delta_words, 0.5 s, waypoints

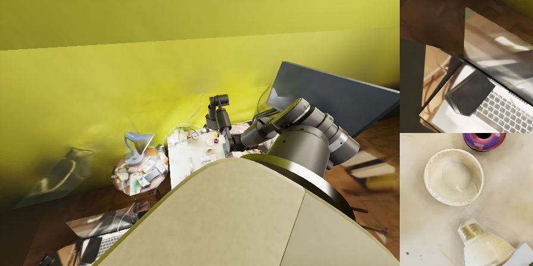R 107 760 725, 11 98 18, 87 -1 -50, 78. L -674 778 -6, -56 68 48, 66 0 75, 78. Base. Head -49 46. Camera 876, 0 72 70, 100 0 0

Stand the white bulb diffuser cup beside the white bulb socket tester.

R right 1 tipaway 0 L right 0 B504499503 E501500
